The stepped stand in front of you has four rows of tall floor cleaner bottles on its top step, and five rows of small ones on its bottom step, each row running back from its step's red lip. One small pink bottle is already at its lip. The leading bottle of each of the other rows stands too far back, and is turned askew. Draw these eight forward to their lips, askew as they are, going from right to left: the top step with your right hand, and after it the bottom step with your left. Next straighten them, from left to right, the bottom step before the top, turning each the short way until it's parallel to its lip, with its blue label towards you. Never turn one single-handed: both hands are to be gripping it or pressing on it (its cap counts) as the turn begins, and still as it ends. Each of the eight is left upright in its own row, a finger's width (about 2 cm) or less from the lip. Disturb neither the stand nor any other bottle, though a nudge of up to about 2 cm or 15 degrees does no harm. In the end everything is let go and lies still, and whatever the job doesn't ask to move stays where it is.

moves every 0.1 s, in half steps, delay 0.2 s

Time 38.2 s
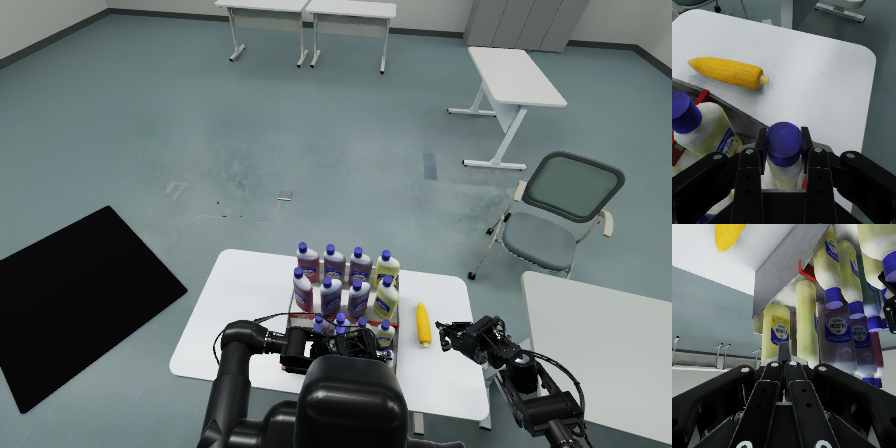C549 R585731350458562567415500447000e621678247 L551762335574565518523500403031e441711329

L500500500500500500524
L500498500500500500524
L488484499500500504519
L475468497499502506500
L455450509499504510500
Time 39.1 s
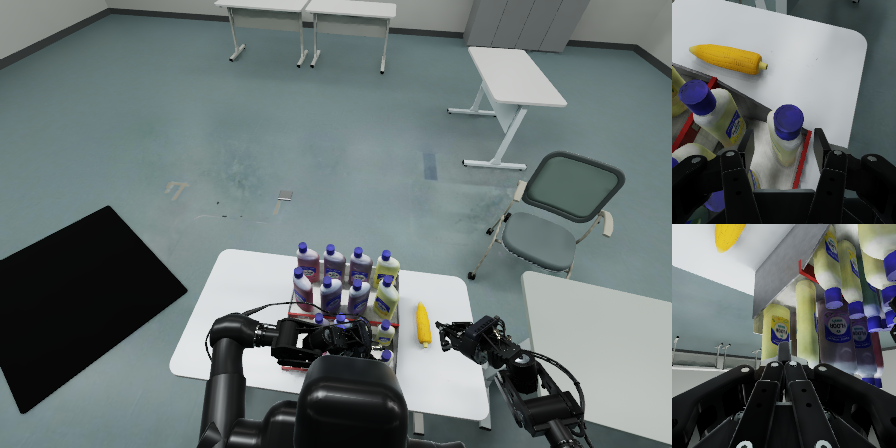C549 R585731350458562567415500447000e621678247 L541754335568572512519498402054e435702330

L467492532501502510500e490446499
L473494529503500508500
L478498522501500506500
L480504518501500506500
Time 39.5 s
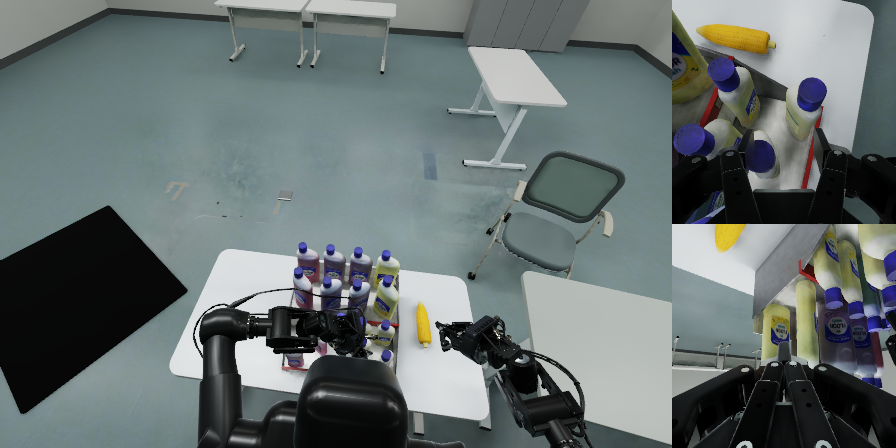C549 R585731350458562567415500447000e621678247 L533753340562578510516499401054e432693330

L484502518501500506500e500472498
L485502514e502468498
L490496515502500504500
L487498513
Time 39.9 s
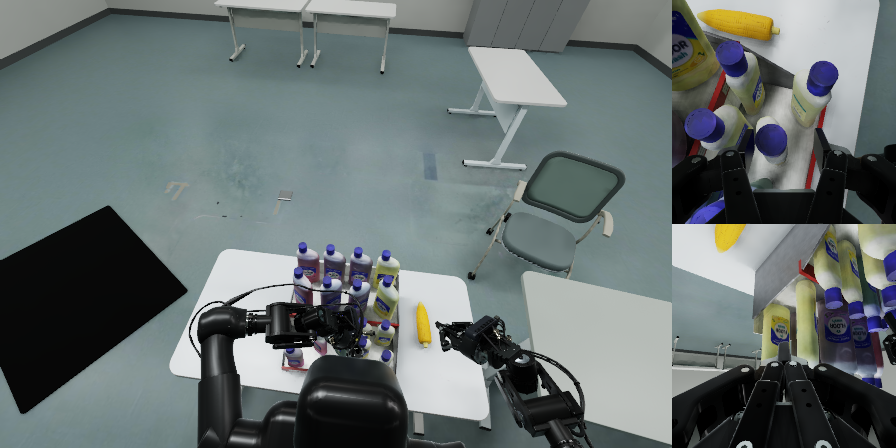C549 R585731350458562567415500447000e621678247 L530755343558581508515499401054e431690329

L487500511502502504500
L491500509
L497496508
L499496506
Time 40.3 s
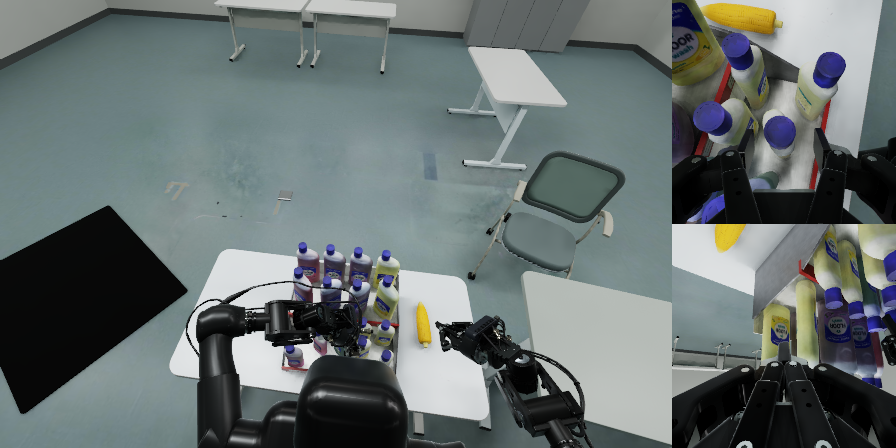C549 R585731350458562567415500447000e621678247 L528756344557582508514500401054e431687329

L498498504
L498498502
L498498502
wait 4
L506512501
L512528503
L516536500
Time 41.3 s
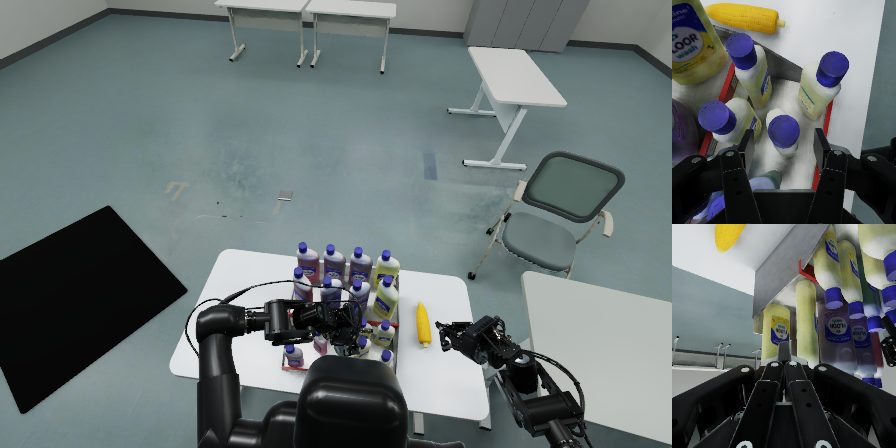C549 R585731350458562567415500447000e621678247 L527755345556582509514501401054e431687329

L516534496
L514526497498500500490
L510518497498500500490
L506510497498500498460e508496501
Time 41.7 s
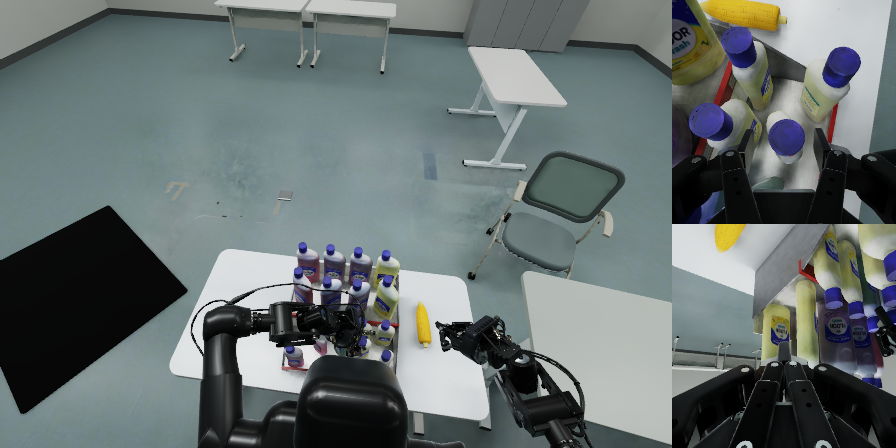C549 R585731350458562567415500447000e621678247 L530761346556582509514501401053e434690330

L504506498500500498465e504494500
L502498500500500500477
L502498500500500500481
L504498500500500500481
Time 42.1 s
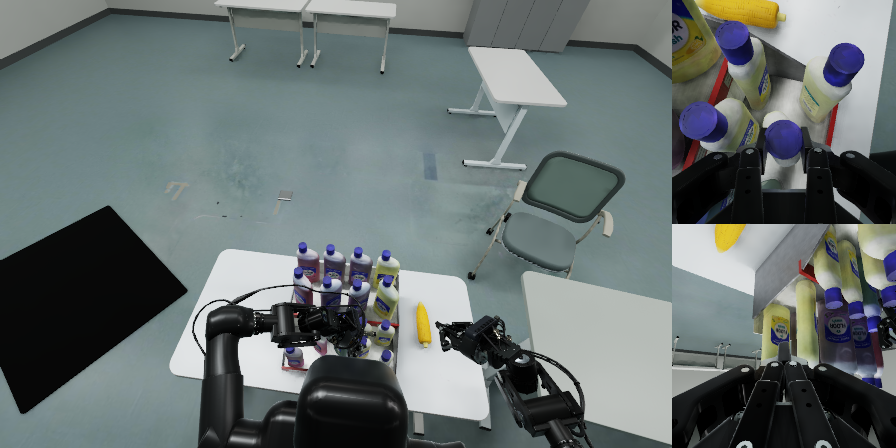C549 R585731350458562567415500447000e621678247 L530763346556582509515500401031e435690330

L504498500500500500481
L504492500
L502484500
L502484496
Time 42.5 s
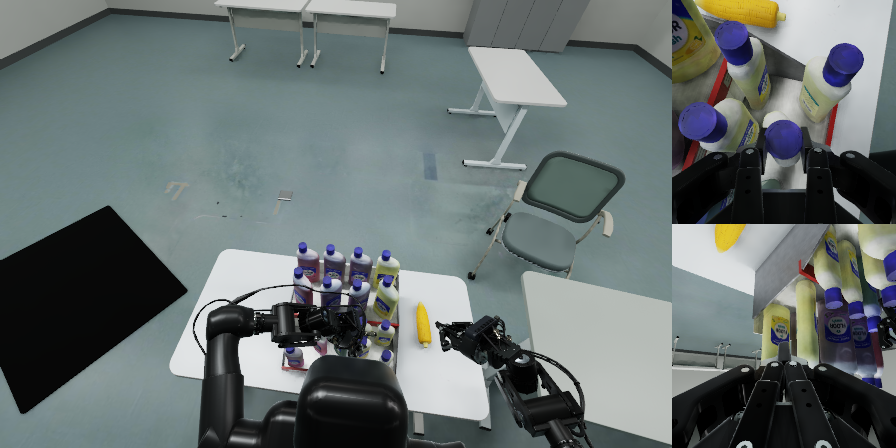C549 R585731350458562567415500447000e621678247 L530763345556582508515500401031e435690330

L499490490
L496496478
L495498474
L496500480
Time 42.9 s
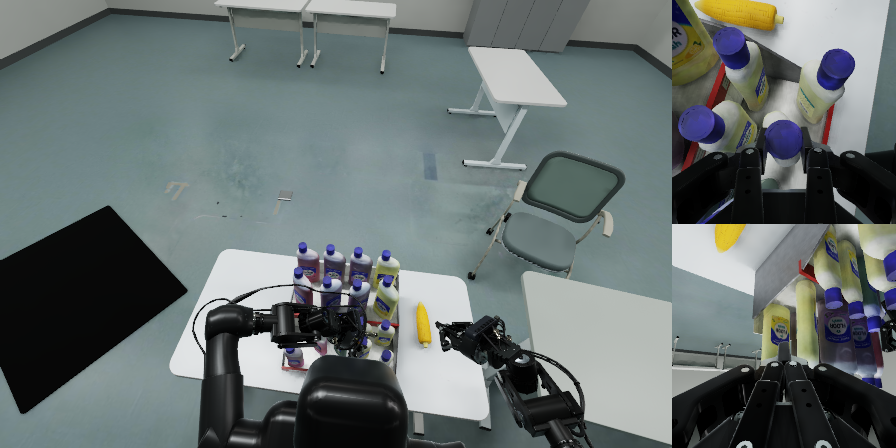C549 R585731350458562567415500447000e621678247 L531761344556582509515500401031e435689330

L496500484
L498498484
L498500482
L497500486
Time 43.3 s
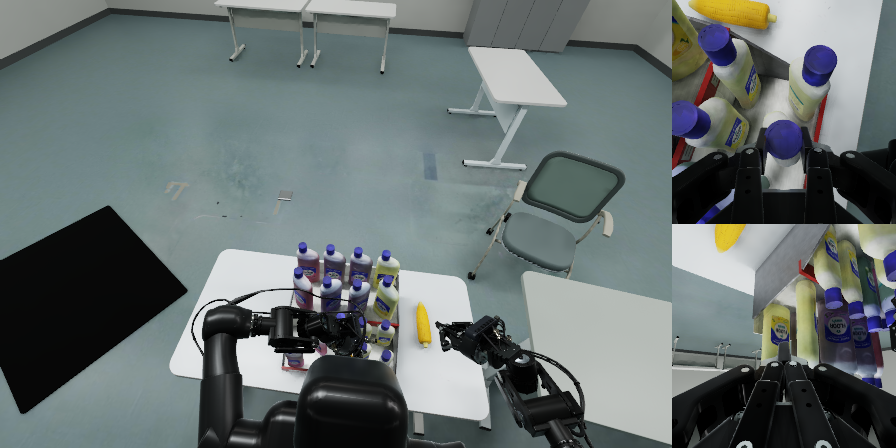C549 R585731350458562567415500447000e621678247 L530761340556582509515501401031e434689330

L497504490
L499508492
L499510494
L500512496e502498500
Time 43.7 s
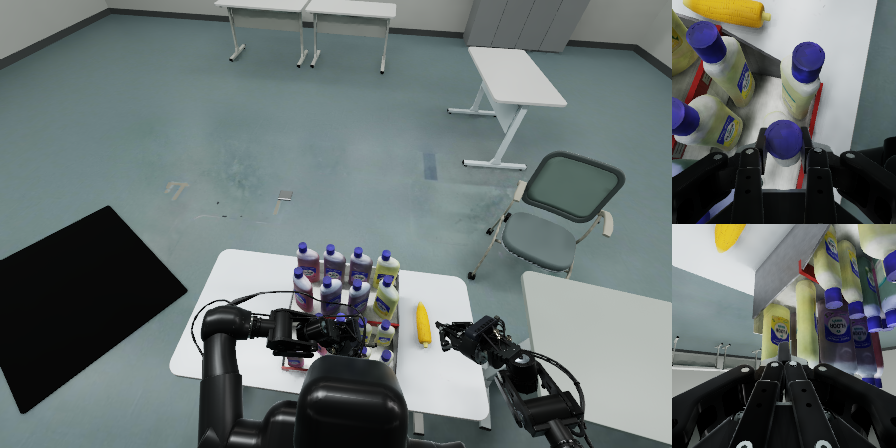C549 R585731350458562567415500447000e621678247 L530761337556582509515501401031e434689330

L500506498
hold
hold
hold
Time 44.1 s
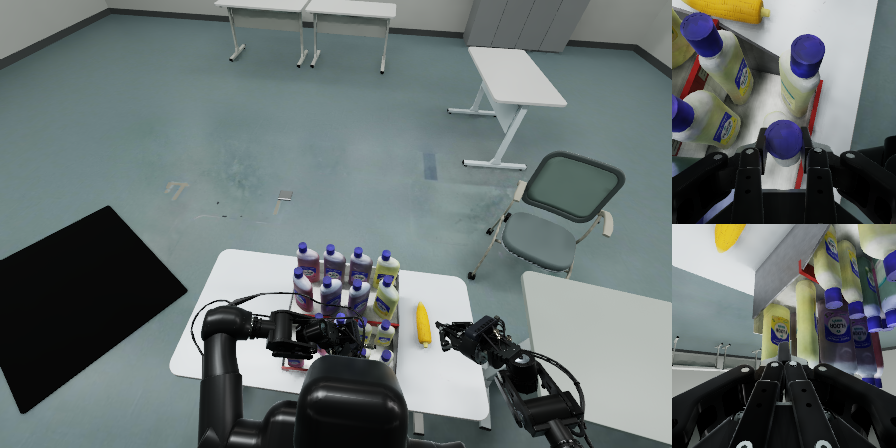C549 R585731350458562567415500447000e621678247 L529763337556582509515500401031e434689330

hold
L502498500500500498524
L502498500500500498524
L490484497500494502519
L477468496499488506505
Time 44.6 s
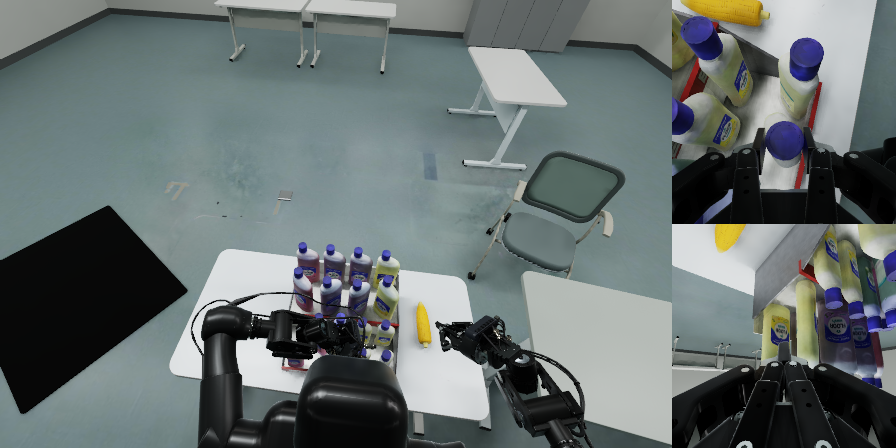C549 R585731350458562567415500447000e621678247 L530762337557582509515500401042e433689330

L470452501499482508500
L463446508499476510500
L461452514501472510500
L462460522501470510500
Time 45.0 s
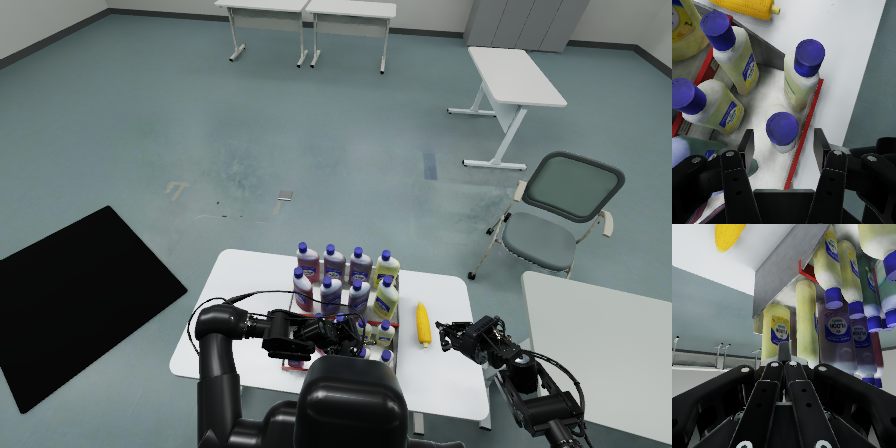C549 R585731350458562567415500447000e621678247 L525756336552585512526498403054e432684329

L467474526499470510500e510426479
L471482533499470510500e520424478
L474488541499470510500
L478496541497470510500
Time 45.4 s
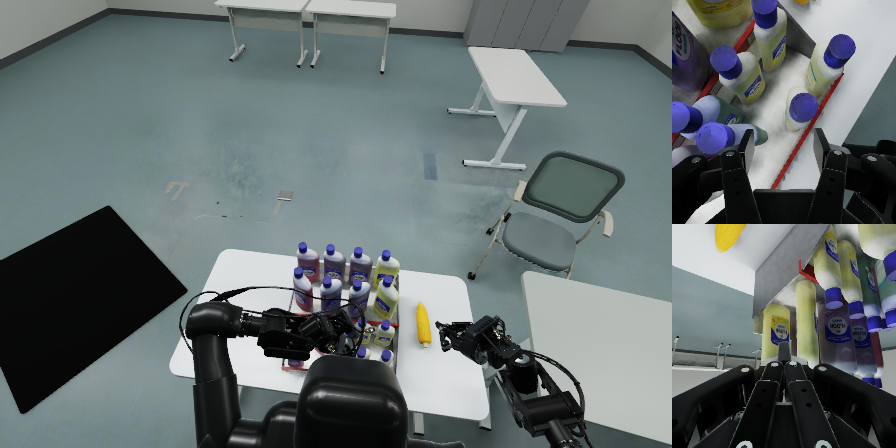C549 R585731350458562567415500447000e621678247 L518750339541589520547498412054e432673326

L486502524499484506500e523466487
L490504521498488504500e525464487
L489504525499484506500
L491504525499484506500
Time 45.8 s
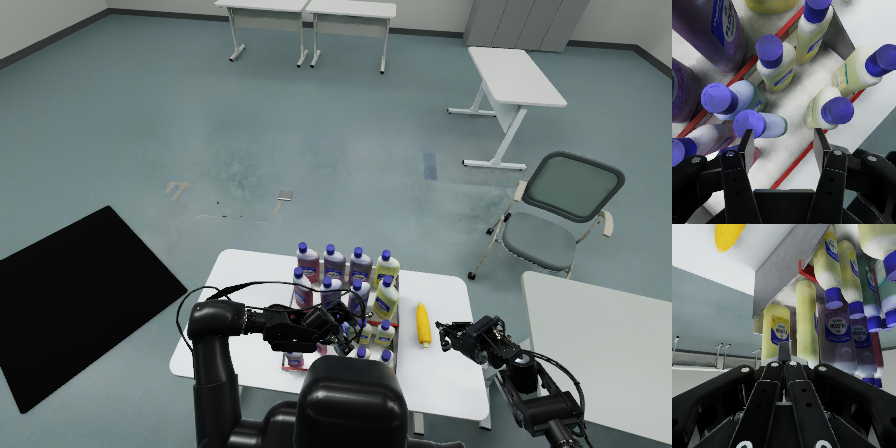C549 R585731350458562567415500447000e621678247 L513750345532592524561499421054e436666324

L492506517498488504500
L493508513498490502500e527472487
L493508513498490502500e530466483
L496500517500492504500
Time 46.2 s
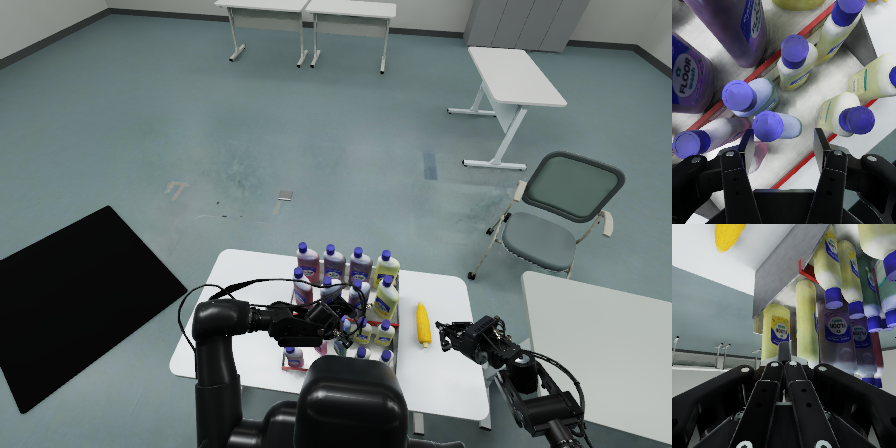C549 R585731350458562567415500447000e621678247 L511751349527593525569499428054e439663323

L498502514498492504500
L493506513498492504500
L495506509e527476485
L496504504e524476483
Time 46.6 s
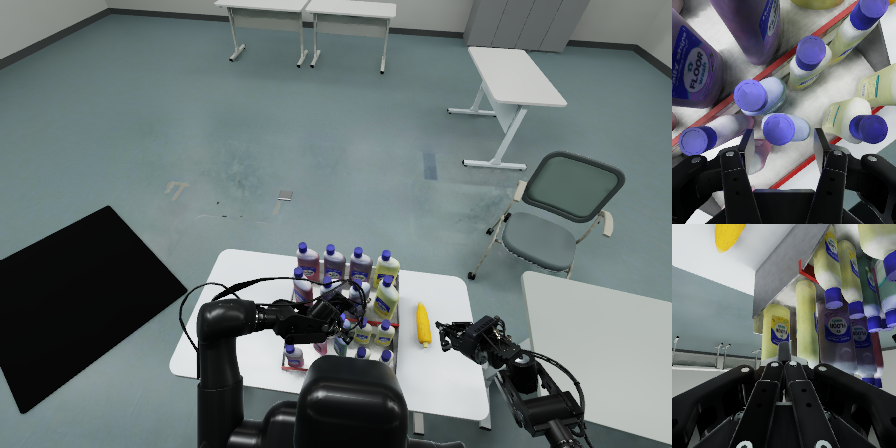C549 R585731350458562567415500447000e621678247 L510751352524594525574499432054e443659320

L500496504
hold
hold
hold
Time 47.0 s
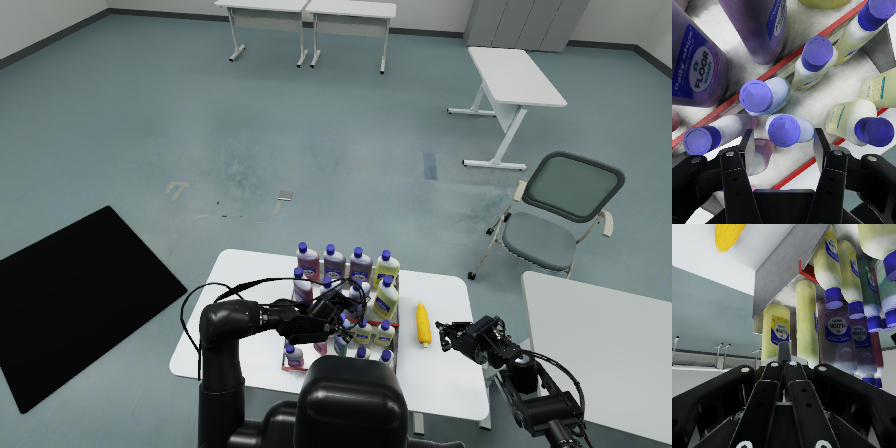C549 R585731350458562567415500447000e621678247 L510752353523594525575500433054e446656319

L502516502
L504528504
L502536504
L502536504e525508505
L502528502498500500490e524502501
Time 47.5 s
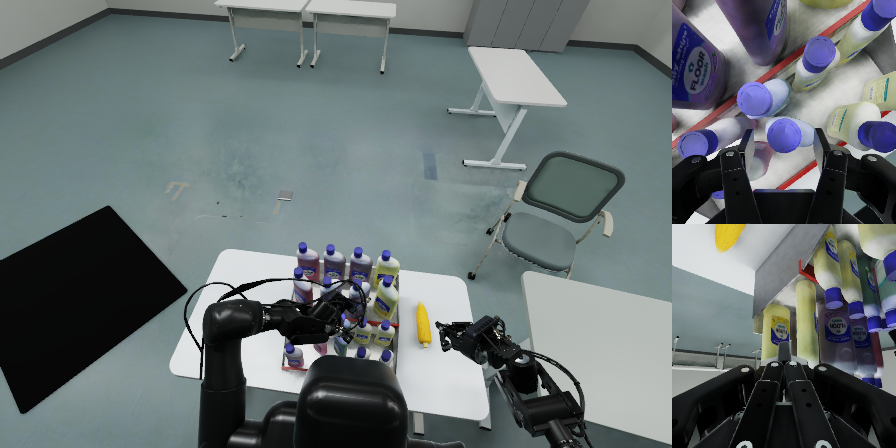C549 R585731350458562567415500447000e621678247 L511755353523594526575500433054e448658320

L502514502500500502490
L504504502500500500460
L500502502500500500465
L498502500500500500477
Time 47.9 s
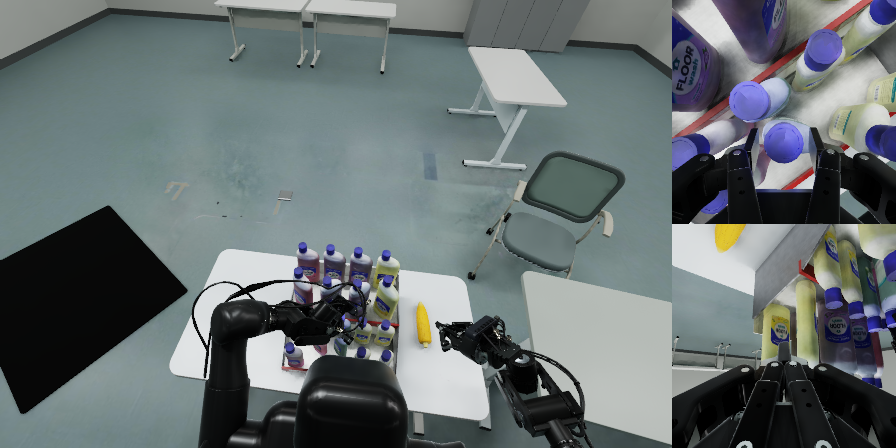C549 R585731350458562567415500447000e621678247 L511759354523594525575500434040e451659320

L498502500500500500480
L498502500500500500480
L498502500500500500480
L498496500
L498488500
L499486492
L501488488
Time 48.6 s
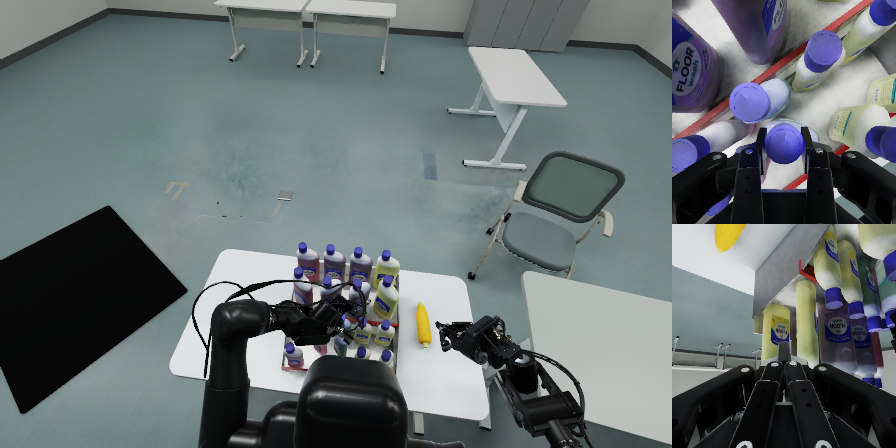C549 R585731350458562567415500447000e621678247 L511759354523594525575500434031e451659320

L501492476
L501492470
L501494476e510480483
L500494482e514480482
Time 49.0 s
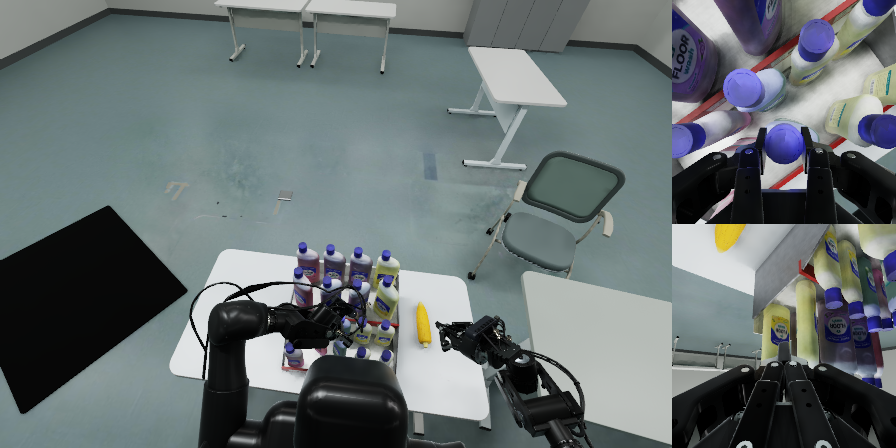C549 R585731350458562567415500447000e621678247 L510758350522594525575500434031e451657319

L502494482
L504496479
L502496484
L501496492
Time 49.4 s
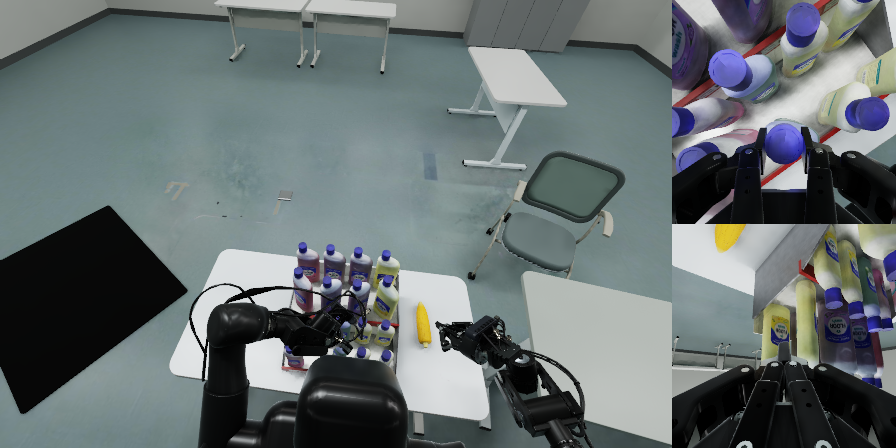C549 R585731350458562567415500447000e621678247 L510758345523594525575499434031e452654317

L503500494
L503504494e513494493
L501504492e515492492
L502504498
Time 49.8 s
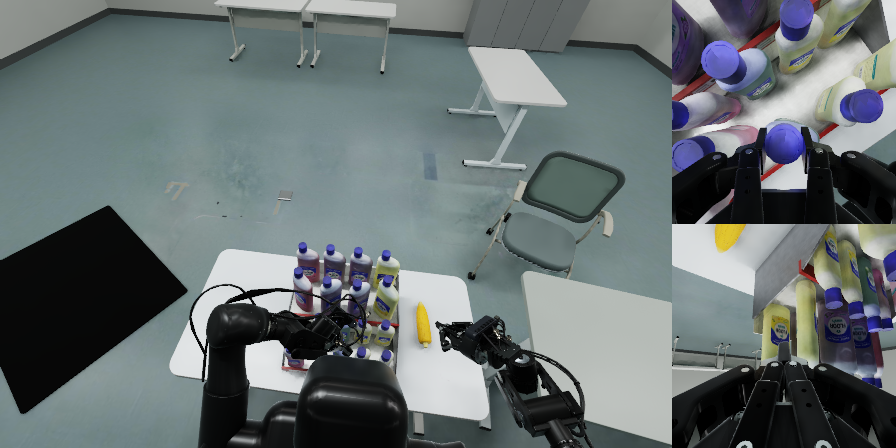C549 R585731350458562567415500447000e621678247 L510758343523594525575499434031e452653316

L504504500
L502504500
hold
hold
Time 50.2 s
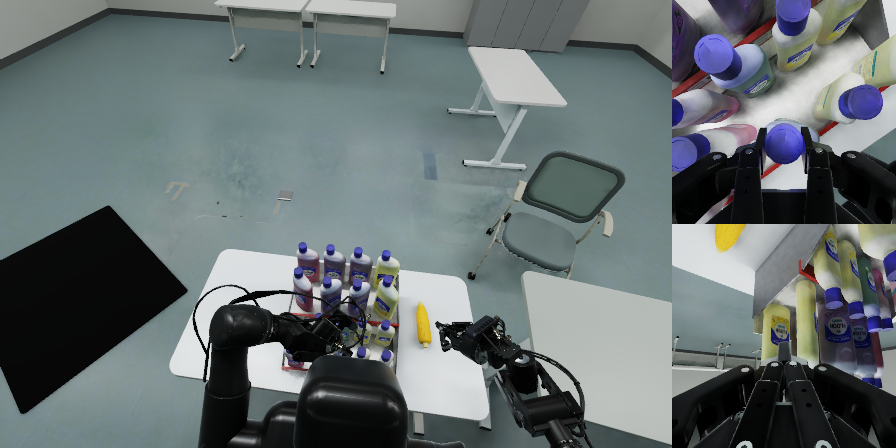C549 R585731350458562567415500447000e621678247 L510759343523594525575500434031e454653315

hold
L502500500500500500523
L500498500500500500523
L495478494500500500519
